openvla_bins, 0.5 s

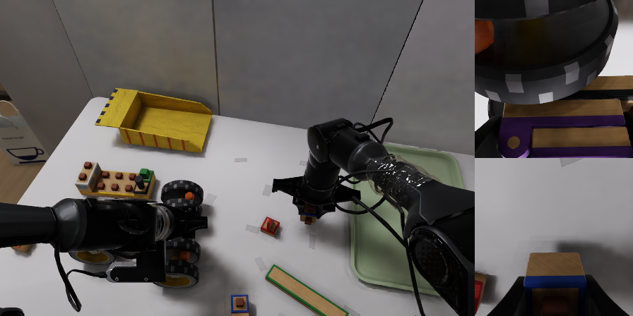R 149 107 733, 0 63 78, 98 14 -11, 31. L -132 122 668, 0 16 99, -100 1 0, 69. Camera 693, 0 -62 -78

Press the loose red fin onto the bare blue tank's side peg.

128 128 128 128 128 129 0 128 128 128 128 128 128 174
